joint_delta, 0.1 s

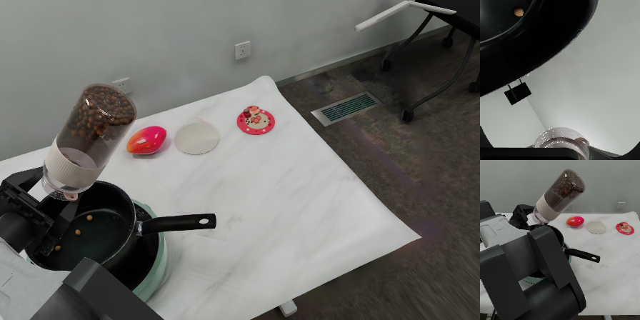R joints 12 88 64 -27 68 -98, 99 354 261, 86 43 -29, -24 82 52, 60. Camera 1 -122 745, 49 45 -74, 67 -74 0

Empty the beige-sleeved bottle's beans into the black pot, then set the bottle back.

R522542534356587482459
